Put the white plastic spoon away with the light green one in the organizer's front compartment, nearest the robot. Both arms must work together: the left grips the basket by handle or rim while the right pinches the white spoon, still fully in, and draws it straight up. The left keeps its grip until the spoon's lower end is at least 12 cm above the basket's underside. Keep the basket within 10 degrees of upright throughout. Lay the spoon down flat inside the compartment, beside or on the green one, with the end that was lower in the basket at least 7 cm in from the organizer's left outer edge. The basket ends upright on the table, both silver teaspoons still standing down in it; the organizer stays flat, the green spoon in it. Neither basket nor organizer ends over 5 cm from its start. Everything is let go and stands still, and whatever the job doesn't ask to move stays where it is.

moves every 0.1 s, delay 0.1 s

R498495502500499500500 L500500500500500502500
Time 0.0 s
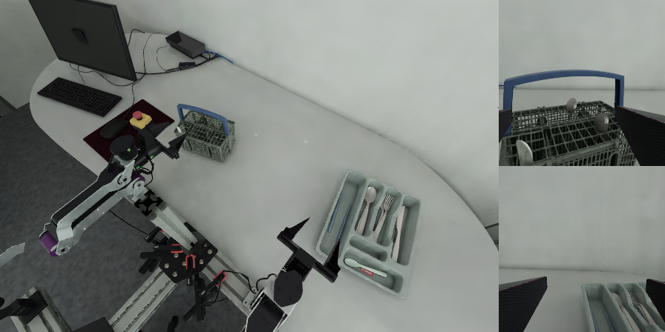C559 R551648293564497577577501436088 L435656386564507577577496436088

R495490506499497501500 L500500500499500505500
R491482511498494502500 L499499501499500508500
R489476515498492502500 L498497502499501510500
R488472521497491503500 L498498502499501511500
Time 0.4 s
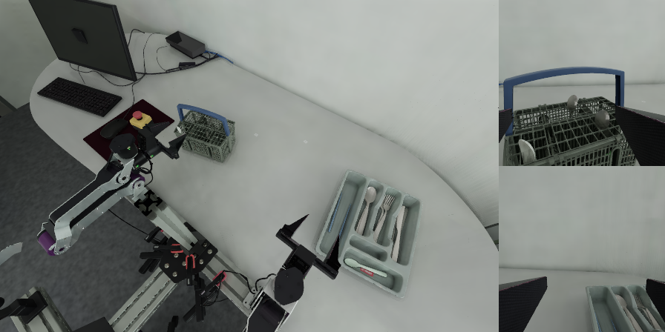C559 R549643296560499580580502440088 L435656386563512577577503436088

R487471525497490503500 L499498502498501512500
R488473525497490503500 L500498501498502511500
R489475526497491503500 L500498501498502510500
R488476529496491502500 L500498501498503510500
